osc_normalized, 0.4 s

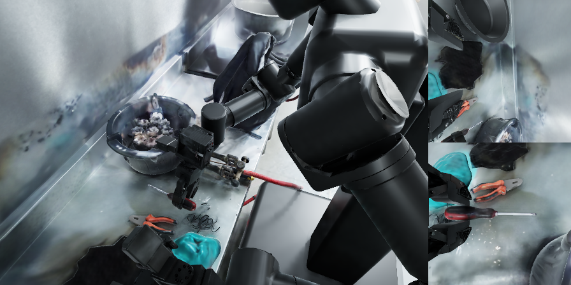R 330 113 67, 12 26 -96, -19 -94 -28, 33. L 324 395 230, 81 -12 -58, -14 -99 1, 82. Camera 59 544 844, 25 -66 -71, -93 -36 1

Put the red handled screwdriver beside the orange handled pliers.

[0.129, 0.062, -0.116, -0.016, -0.036, 0.187, 1.00, 0.000, 0.000, 0.000, 0.000, 0.000, 0.000, -1.00]
